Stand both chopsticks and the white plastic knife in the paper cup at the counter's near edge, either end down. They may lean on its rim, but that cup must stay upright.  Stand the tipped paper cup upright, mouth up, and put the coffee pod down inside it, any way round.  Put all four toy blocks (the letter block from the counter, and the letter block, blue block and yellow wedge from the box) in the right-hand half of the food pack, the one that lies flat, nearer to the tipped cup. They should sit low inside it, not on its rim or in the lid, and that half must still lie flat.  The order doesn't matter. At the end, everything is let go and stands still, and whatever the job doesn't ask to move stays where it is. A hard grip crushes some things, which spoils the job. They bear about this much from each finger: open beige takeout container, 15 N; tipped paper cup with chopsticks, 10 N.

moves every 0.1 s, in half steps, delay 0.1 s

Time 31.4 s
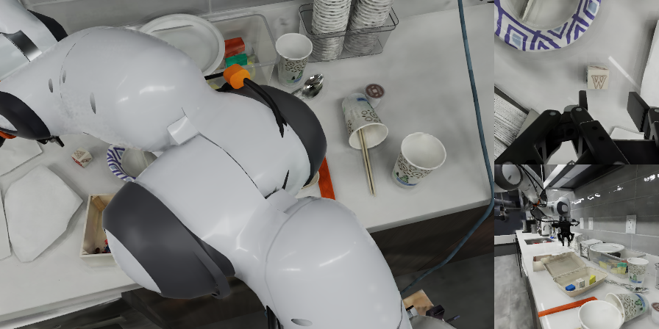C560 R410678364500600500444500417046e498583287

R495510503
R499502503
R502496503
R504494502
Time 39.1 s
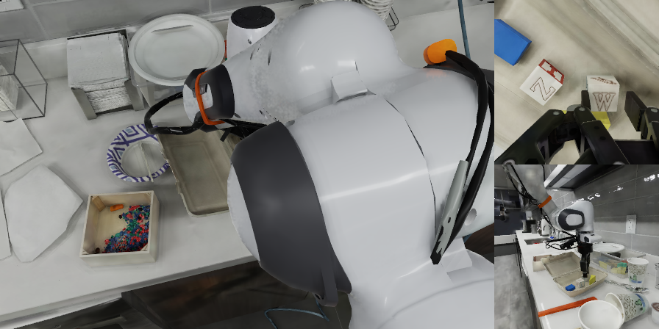C560 R506697373501600500412501547041e527563278

R502496496
R502498496
R501498497
hold
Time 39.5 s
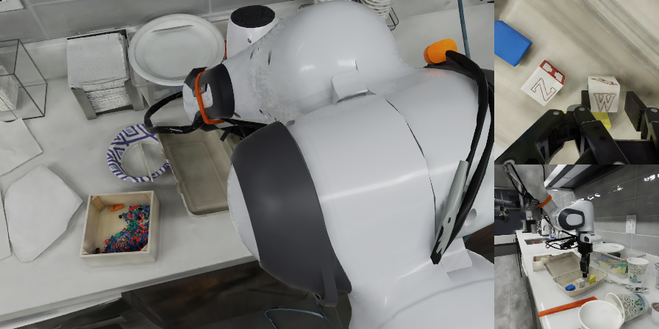C560 R506696373501600499412501547041e527563278

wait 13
R498462497
R494424494
R460386479501492497500
R429362463502484492500
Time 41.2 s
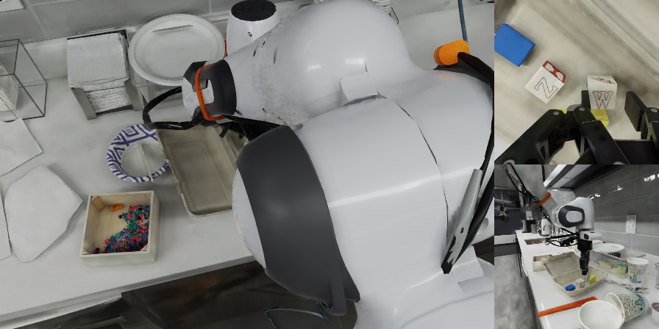C560 R505691372500600498412501547041e529561275

R392374443502458480500
R368394429503438470500
R353428424504418460500
R350452426504408456500
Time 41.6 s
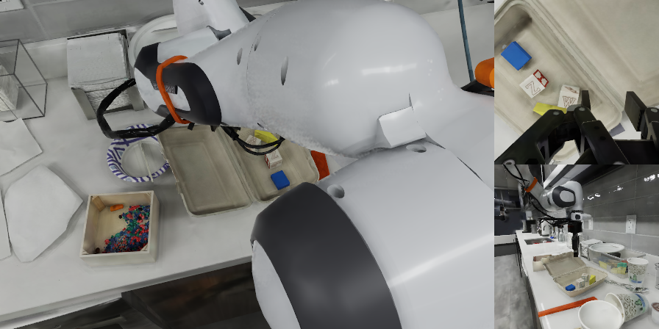C560 R489672363508600499404508525041e530557265

R347476430503406454479
R346490436501404455479
R356516448501422462483
R363540460502438471493
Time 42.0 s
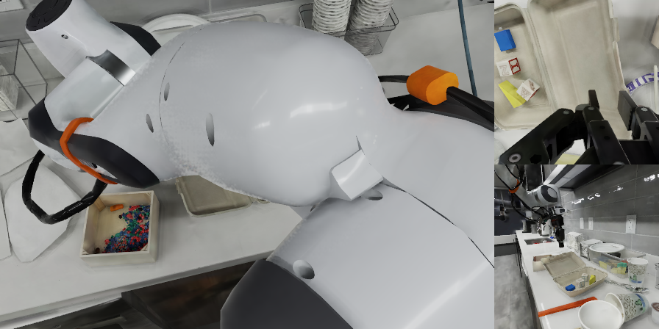C560 R465666347527596509406528480024e524557261

R400556485500462481500
R432562503500478488500
R466548520501488490500
R481530527503494494500
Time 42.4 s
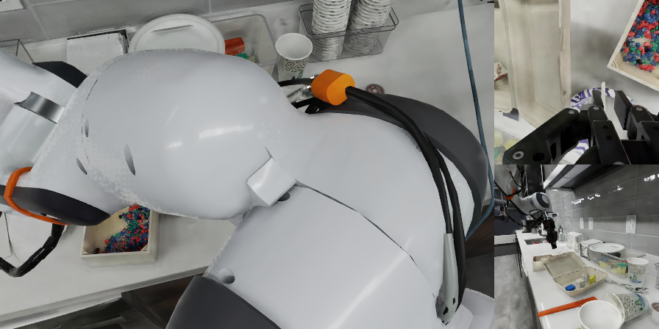C560 R451671339533594513414535462020e516559263

R485516525504494495500
R487508522503496498500
R489506521503496498500
R491508519503496498500
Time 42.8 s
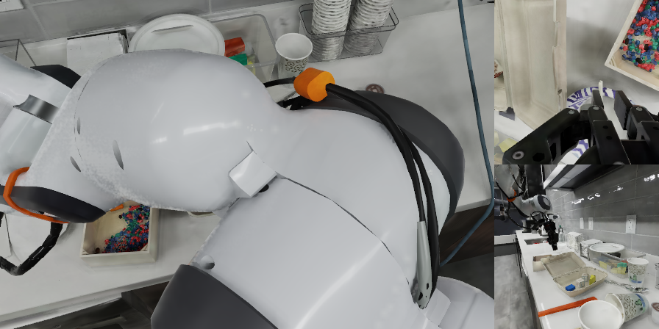C560 R450673340534593514415536462020e514561265

R491510517
R493510511
R494508506
R495504503
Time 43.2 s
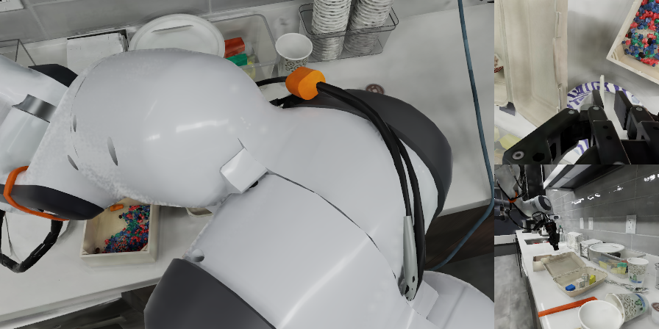C560 R449674342535593515416538461020e513562266

hold
hold
hold
hold
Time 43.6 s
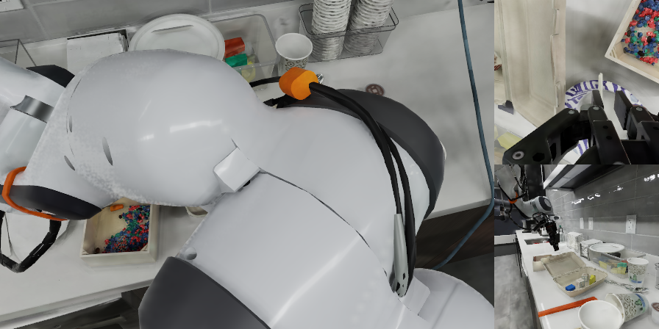C560 R448674343535593515416538461020e512562266

hold
R510524501494502506500
R517548506489504509500
R524568505489504509500
R526578501490504506500
R524576497491504505500
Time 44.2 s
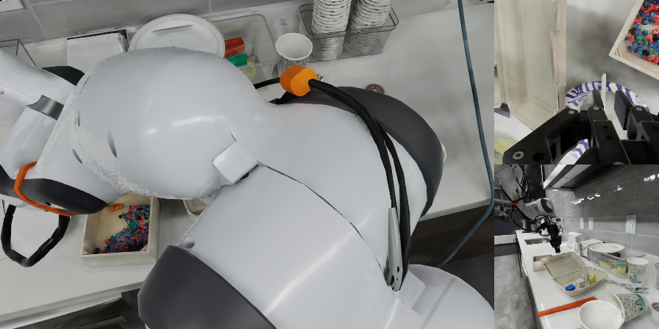C560 R450679345533593513415536460020e512563268

R519570493493502504500
R513548490496502505500
R507528489496502505500
R506512490
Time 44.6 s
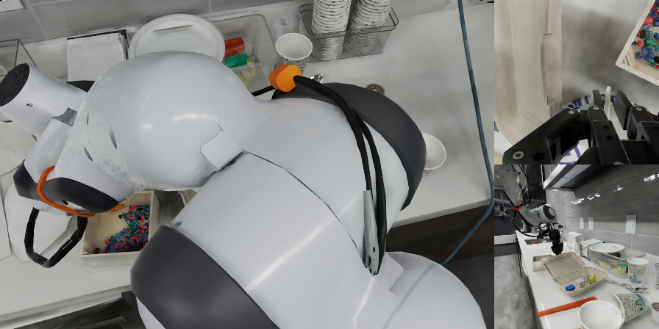C560 R453688346533594512415534460020e510565271

R504504491
R504504491
R504504491
R504504491497502502480
R503502489497502502480
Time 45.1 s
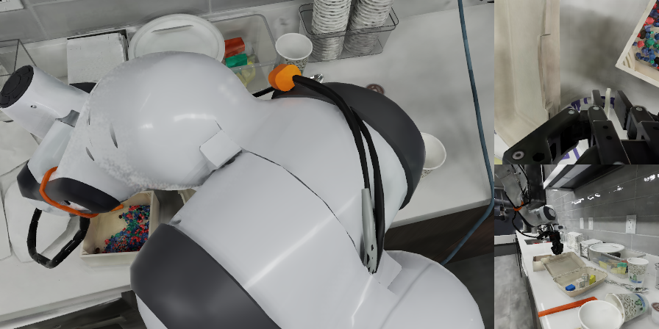C560 R453689346532594511415534460018e510565271

R501498490498502501484
R500496493498500501494
R500496496
R501496497
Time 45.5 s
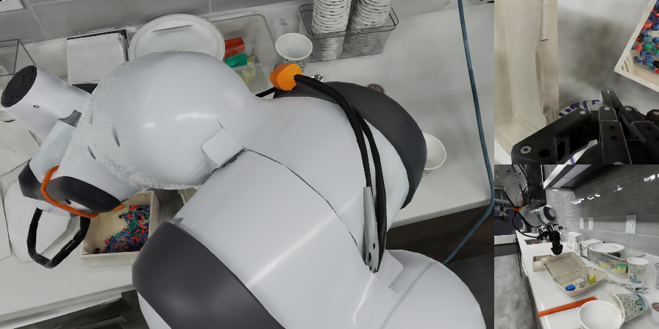C560 R453690345531594510414533460004e511565271

hold
hold
hold
hold
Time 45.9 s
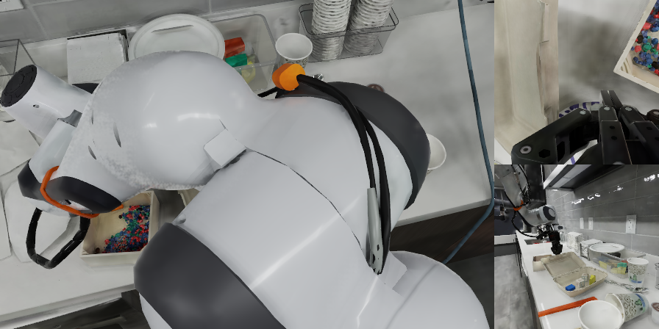C560 R453689344531595510414532460004e511564271

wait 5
R492464495
R484430493
R490380487491498496496
R498342485484496493496
R532328488475494489496
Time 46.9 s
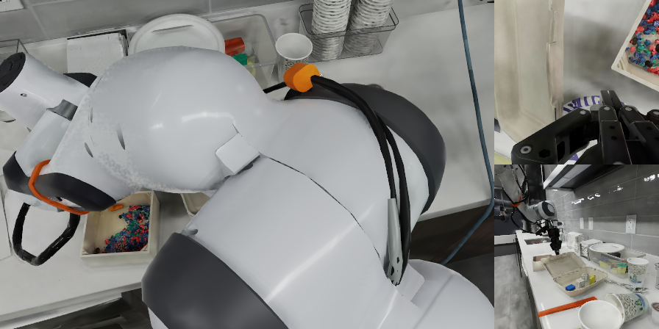C560 R452680343531595508415532459004e513562268

R565330492469492486496
R603354497460490484496
R628376504455490483496
R646400507451490480496
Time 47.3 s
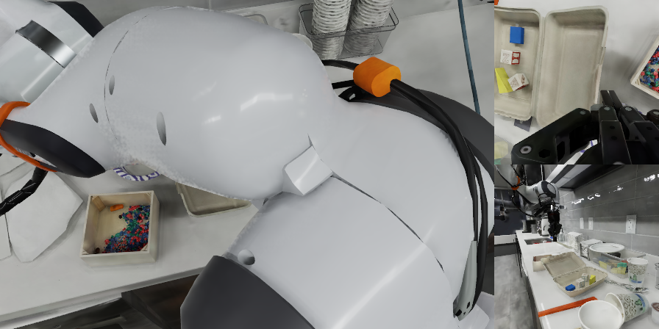C560 R463655340538592494419530449004e520559264

R654416509448488479496
R658430509448488479496
R659436510448488479496
R664442514448488479496
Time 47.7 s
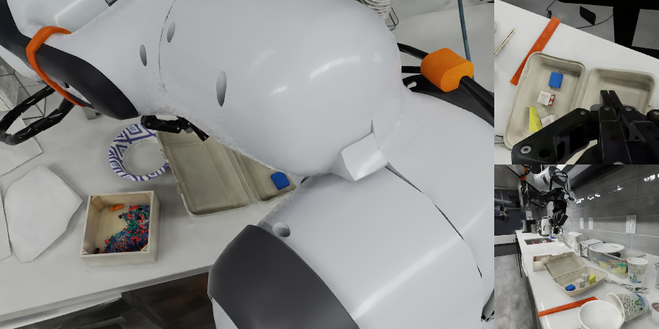C560 R489642339547584473425522437004e524558265

R670446520451486476496
R673454526452486475496
R674460527455486475496
R674466527459488478496
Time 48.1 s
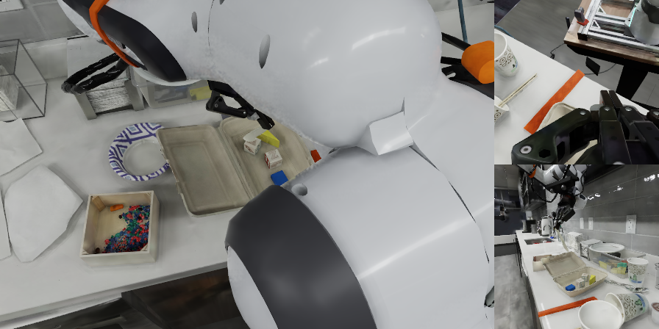C560 R516634339556570456432509427004e527558268

R675468529463490477496
R679472527472492480496
R681476523478494483496
R683480519487496487496
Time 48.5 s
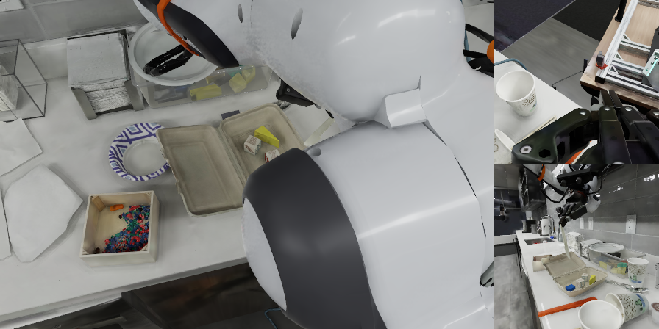C560 R543629342563557447436499423004e530559271

R684482517495496491496
R685488518502496492496
R687492517506496494496
R675500517506494494496
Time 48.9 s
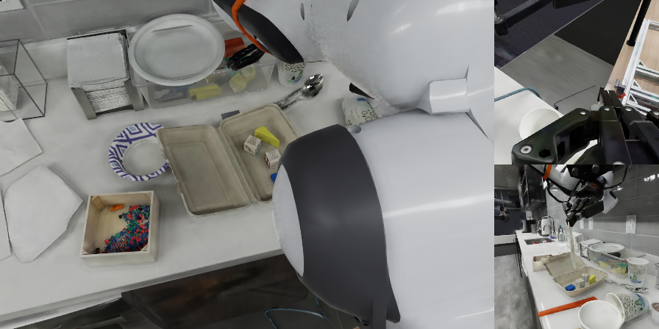C560 R571628343564552443436496424004e536559272

R666506518506494494496
R626512516506494494496
R589516517503494494496
R548508518503494494496
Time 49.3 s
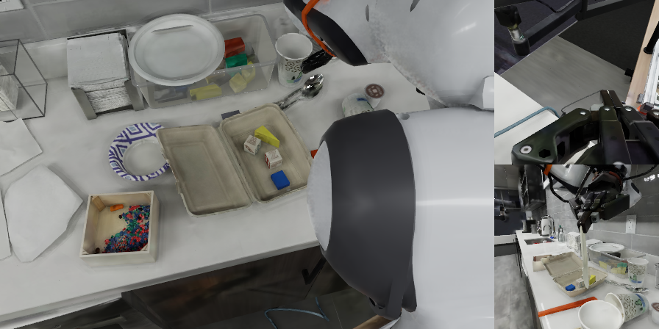C560 R595630343563553444435496424004e541558271

R523502519504494491496
R510496522504494491496
R510494522504494491496
R510492522504494491496
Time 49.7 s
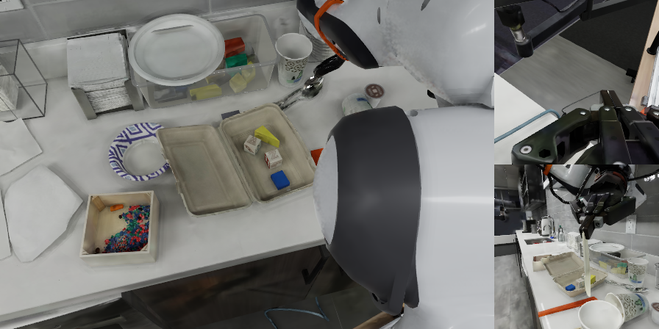C560 R598631343563553444436496424004e541558271

R510492522504494491496
R507494517502496492496
R504498511503498494496
R502500508
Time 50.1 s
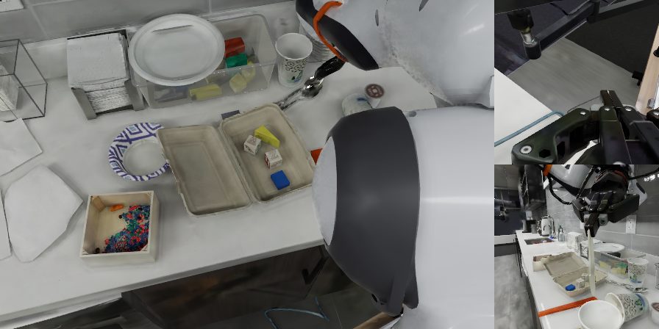C560 R599630345566552446438498422004e541558271

R502502503
hold
hold
hold
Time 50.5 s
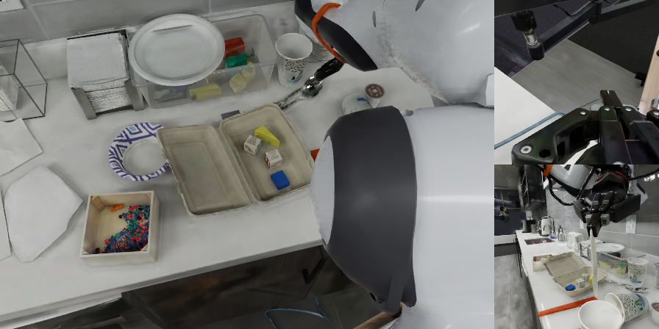C560 R599630346567552447438500422004e541558271

hold
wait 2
R497528502
R494556506
R491582505
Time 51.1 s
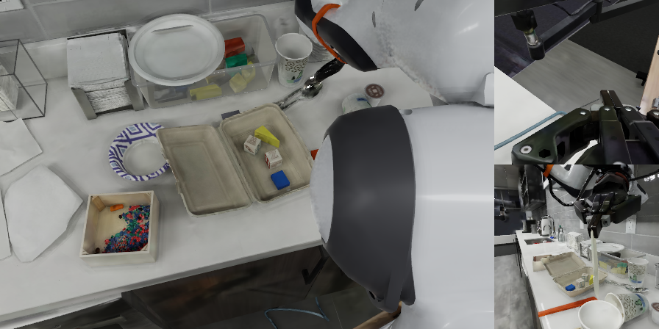C560 R599632346567552447438501422003e541558272

R490598503
R487604501
R486606499498504504496
R486604499500506504496
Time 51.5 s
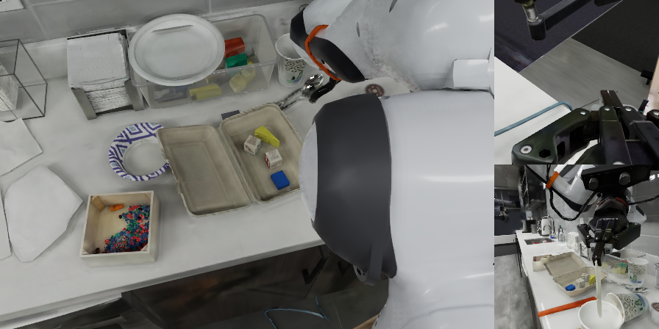C560 R599645348569550448439501421003e540561277

R486602499500506504496
R488592500500506504496
R490582499500506504496
R492556495500506504496
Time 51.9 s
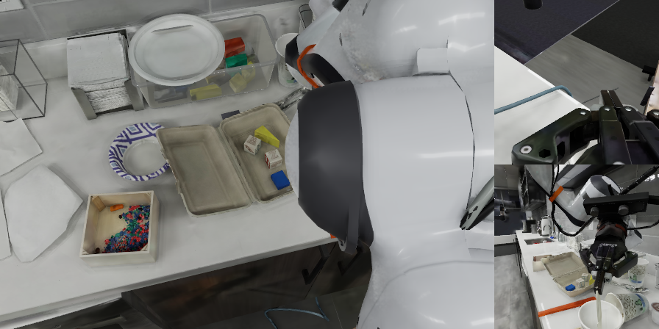C560 R597659349569550448439501421003e538564283

R494532494501506506496
R493516492501506506496
R493506492501504506496
R493506492501504506496
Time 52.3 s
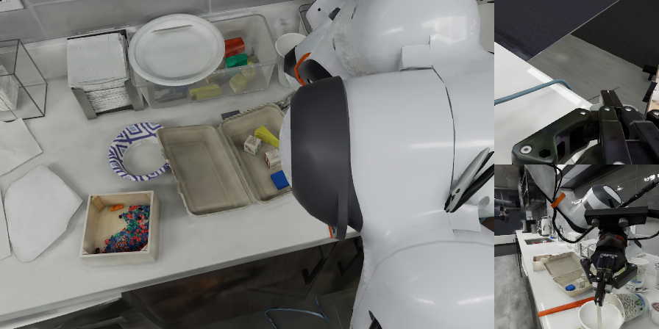C560 R597663349569549447439501421003e537566286

R493506492501504506496
R494504494501504506518
R495502496500502504518
R496498498500502504516
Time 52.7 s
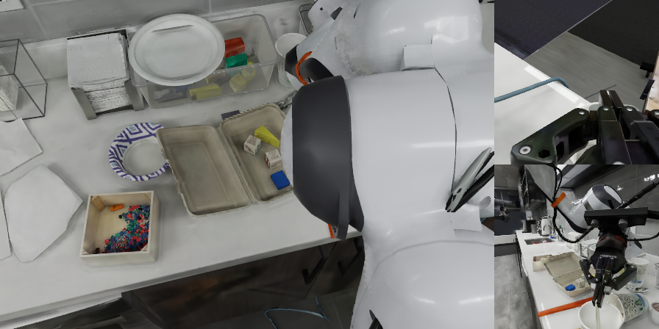C560 R597664349567551446437500422010e538566286

R497496499501500502506
R497496499
R498496501
hold
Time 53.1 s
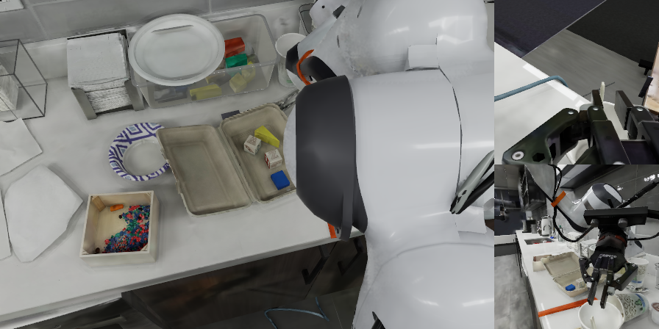C560 R596664349567552446437500422021e538566286

hold
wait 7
R479484515510508506500
R456468531522516510500
R432472550551536519500
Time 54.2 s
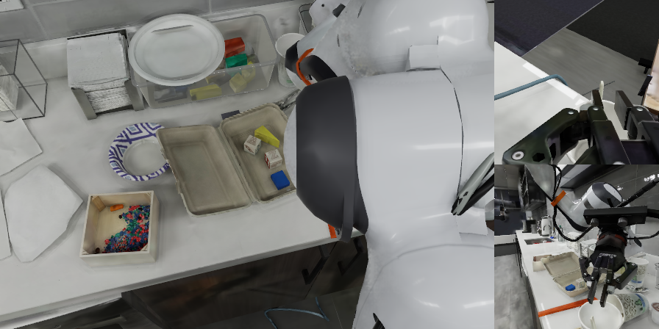C560 R595664349565553446436501423021e538565285

R416478562571550526500
R416500562586560531500
R424518556591566532500
R436542545592568534500
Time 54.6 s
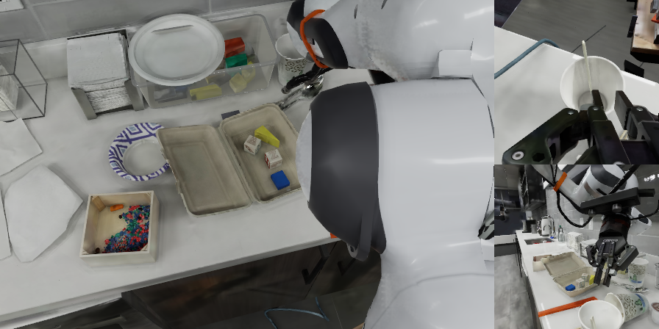C560 R583663358545578456419514442021e540562279

R441562530592570534500
R450584513584564532506
R454596501576558530506
R464588491552542521500
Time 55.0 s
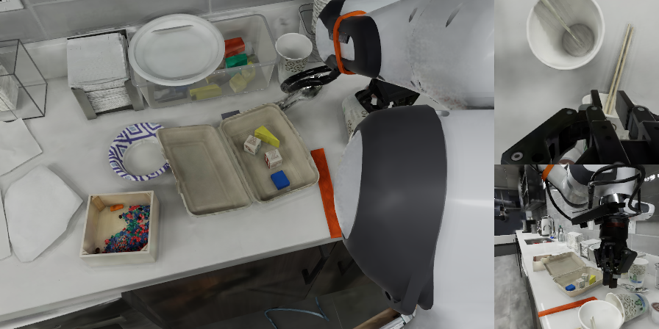C560 R575672367520597488404517479025e545557269

R475574485531528514500
R482544490516516507500
R489520497508510505500
R496504500504506502500
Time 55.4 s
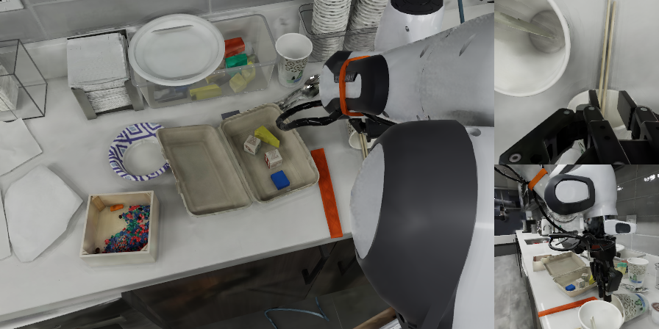C560 R572683365512599502401512495027e546556265

hold
hold
hold
hold
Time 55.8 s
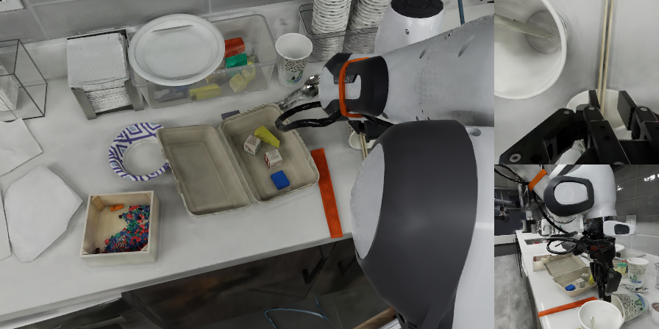C560 R572683365511599503401512496027e546556265

hold
hold
R496502498
R495502499
R496500500
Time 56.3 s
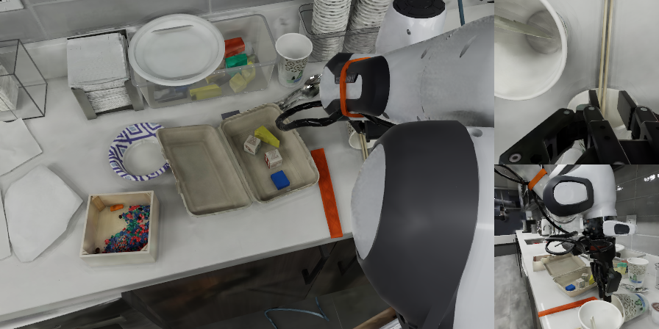C560 R572683365511599503401511497027e546556264

R497500499
hold
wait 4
R496526498501492497500
R492552495501486497500
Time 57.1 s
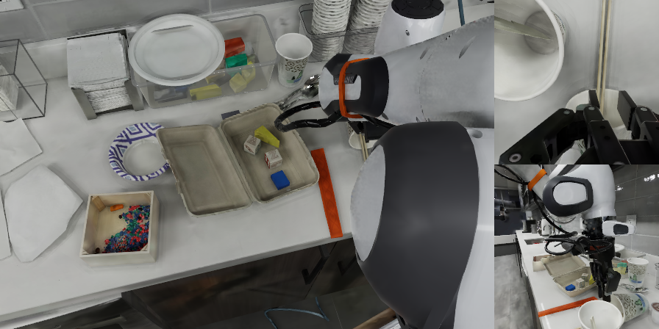C560 R571683365511599504401511497027e546556265

R495572496501484497500
R502584499500484496500
R509582504498488497500
R512576509498492497500
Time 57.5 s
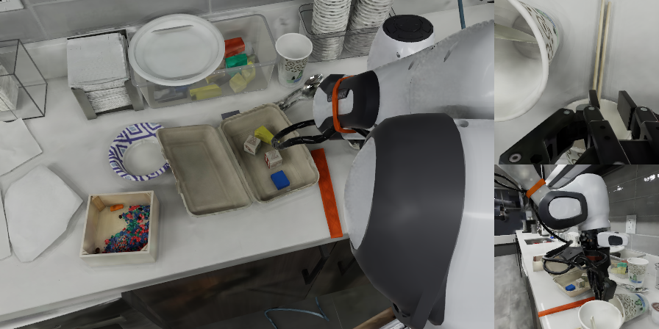C560 R570691364512599506401512493027e545557267

R513566511496494498500
R514558512497494499500
R514540512497494499500
R513526513
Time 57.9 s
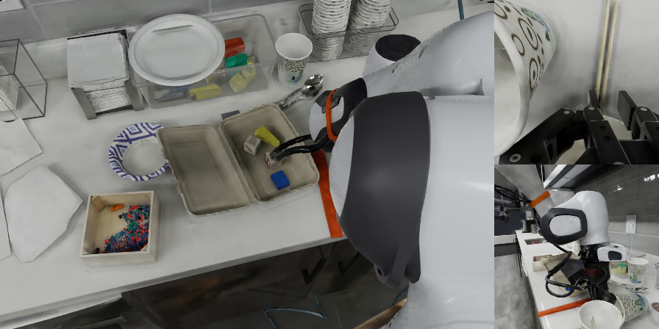C560 R571700364512599505401513492027e544559273

R510516513
R510510513
R508510514
R508510514
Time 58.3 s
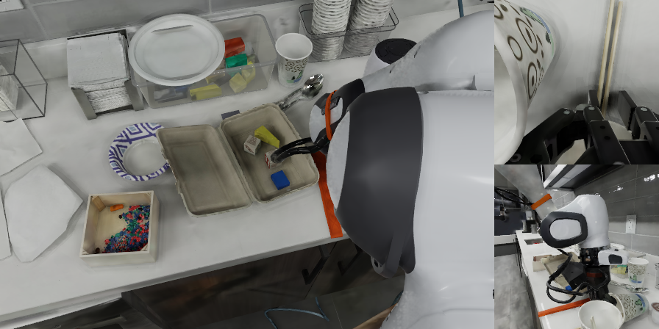C560 R571701364512599505401513491027e544560275

R506508510499498498473
R502506508499498498473
R499502503500500500477
R500500500500500500487
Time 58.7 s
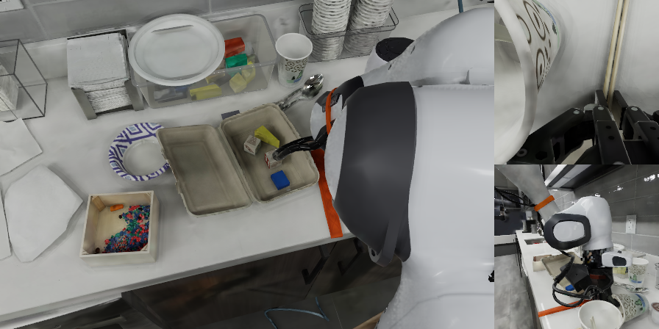C560 R572702365513599505401513489010e544561277

R501498497500500500492
R501498497500500500492
R500498496500500500492
hold
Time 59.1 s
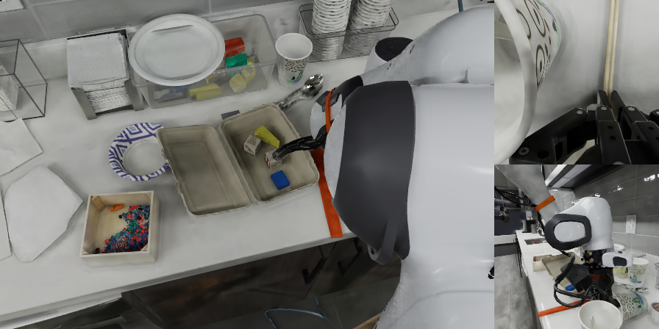C560 R572702366513599505401513489008e544561277

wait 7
R500468496483500499492
R501438495466500497492
R502416492448500494492
R502402496441500491492
R504404484438498490492
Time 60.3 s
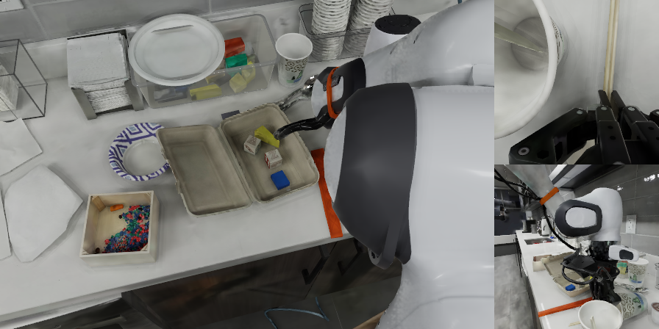C560 R572696362513598488401511487008e544561277

R509414472435498488492
R514422457435498488492
R517424450435498488492
R517416450439498487492
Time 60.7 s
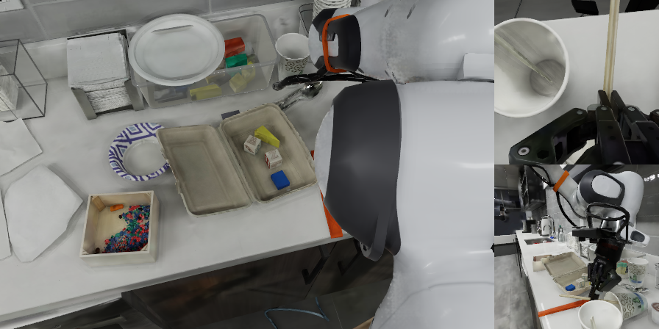C560 R572680355515590458402509484008e543562279

R516406453443498487492
R517394462452496486492
R515386470458494488492
R528394488465468484492
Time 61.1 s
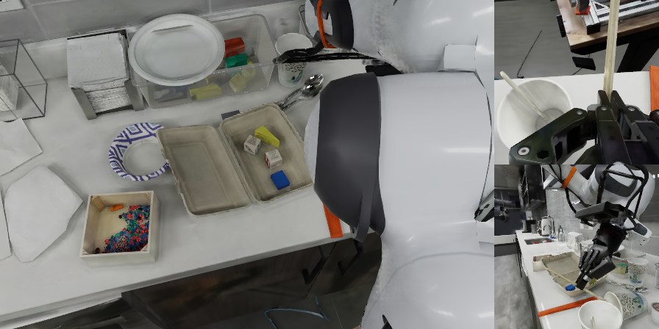C560 R574666345518574436402507481008e541564283

R539404507472444480492
R546422519474418476492
R544430523476404475492
R543436518477396477492
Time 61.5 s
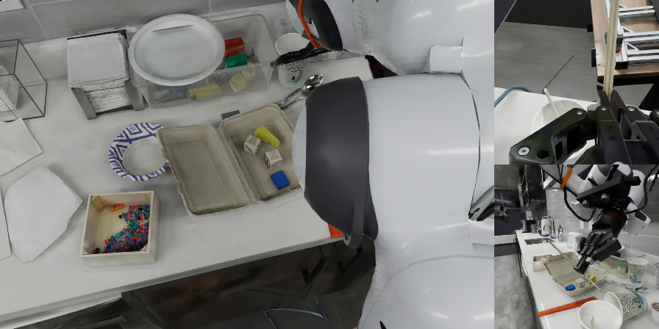C560 R581653345543562434413510452008e539564282

R544444516478390478492
R548450511480388482492
R551452507481386483492
R557452506482386485492
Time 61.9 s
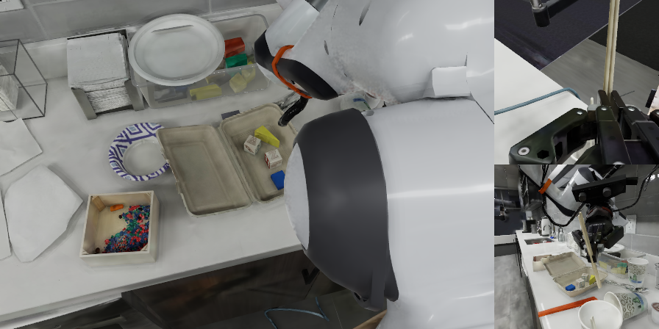C560 R588645351580546461452509413008e538559271

R560450507480384486492
R569456506486410492492
R577462505491434496492
R569488506496462500492
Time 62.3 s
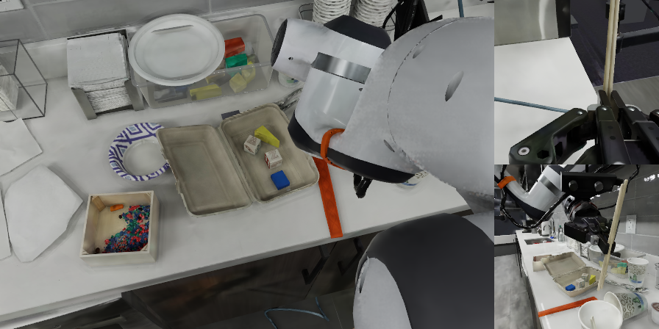C560 R599638355593537503503501400008e544553251

R555512511498478501492
R529518513498488501492
R509514515500494500492
R500506516
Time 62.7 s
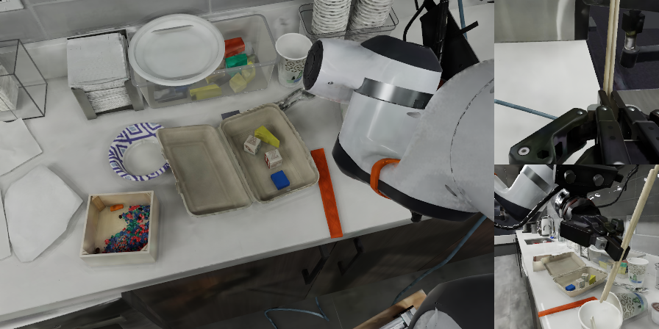C560 R608638354592537512514499401008e548552243

R500500519
R500500519
R500498519
R500498516
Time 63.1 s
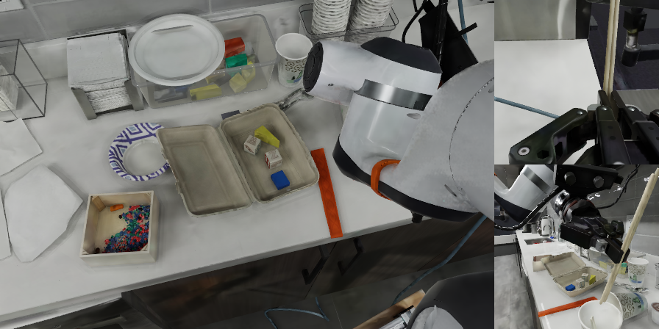C560 R608639354592538513515499401008e548552243

R501498513
R502498511
R501498506
hold
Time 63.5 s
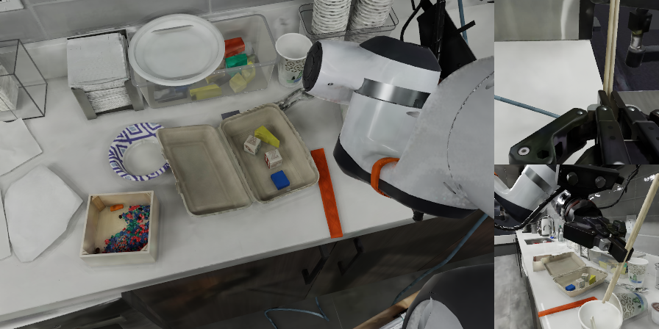C560 R608638356592537514516499401008e548552244

hold
hold
hold
hold
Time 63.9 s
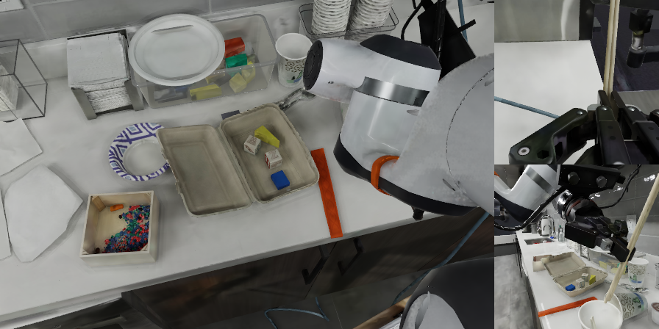C560 R608638356592537514515500401008e548552245

hold
hold
R496526498
R491552496
R484576496
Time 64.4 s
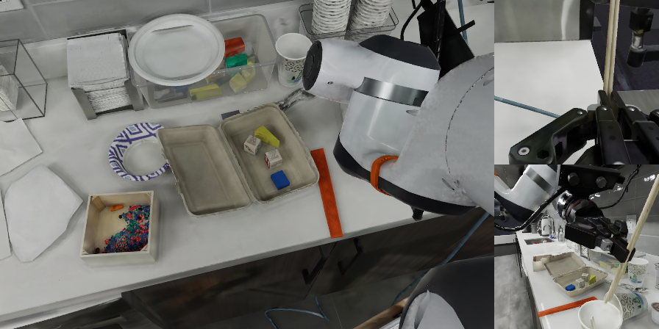C560 R607639356592537514515500401008e548552246

R481590495
R480594493
R481594495
R483592494
